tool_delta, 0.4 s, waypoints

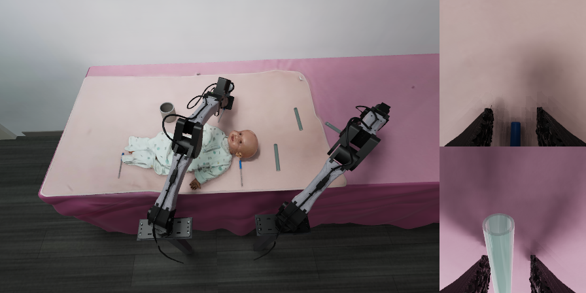R 589 921 605, -3 93 37, -67 26 -70, 32. L 29 913 805, 21 75 63, 95 -1 -31, 35. Camera 941, 0 86 51, 100 0 0

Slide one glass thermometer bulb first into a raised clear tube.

R500495505503501499499 L486498507501496500499
